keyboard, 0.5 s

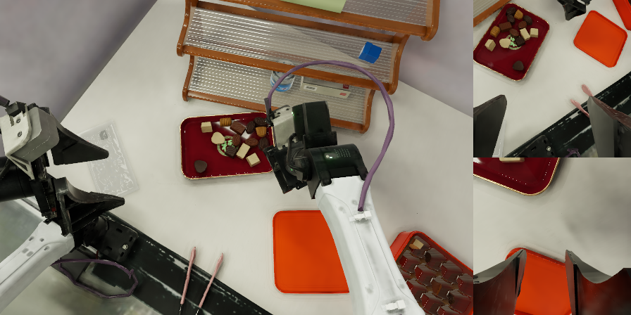R 122 665 145, -15 95 28, 89 0 45, 41. L -193 442 96, 84 44 33, 46 -24 -86, 86. Camera 761, 0 96 27, 100 0 0

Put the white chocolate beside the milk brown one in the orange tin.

R> a36 f14 w27 i1 q2 j1
